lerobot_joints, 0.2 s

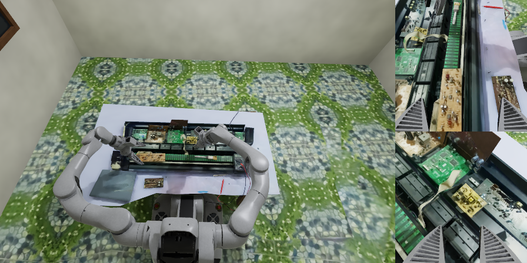R joints 15 -36 -91 -84 87 -60 -6, 645 -65 124, 35 26 -90, 71 -70 8, 60. L joints -16 77 96 -86 -33 2 -73, 516 295 185, 7 -54 -84, -100 -4 -6, 118. Camera -102 -48 1416, 55 -1 -84, 2 -100 2
{"right_j1.pos": 14.7, "right_j2.pos": -36.2, "right_j3.pos": -91.2, "right_j4.pos": -83.8, "right_j5.pos": 87.0, "right_j6.pos": -60.0, "right_j7.pos": -5.7, "right_grip.pos": 50, "left_j1.pos": -16.2, "left_j2.pos": 77.4, "left_j3.pos": 95.6, "left_j4.pos": -86.2, "left_j5.pos": -33.5, "left_j6.pos": 2.1, "left_j7.pos": -73.1, "left_grip.pos": 99}

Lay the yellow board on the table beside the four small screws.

{"right_j1.pos": 7.3, "right_j2.pos": -33.4, "right_j3.pos": -84.6, "right_j4.pos": -80.2, "right_j5.pos": 103.3, "right_j6.pos": -56.6, "right_j7.pos": -28.8, "right_grip.pos": 63, "left_j1.pos": -16.2, "left_j2.pos": 77.4, "left_j3.pos": 95.6, "left_j4.pos": -86.2, "left_j5.pos": -33.5, "left_j6.pos": 2.1, "left_j7.pos": -73.1, "left_grip.pos": 100}
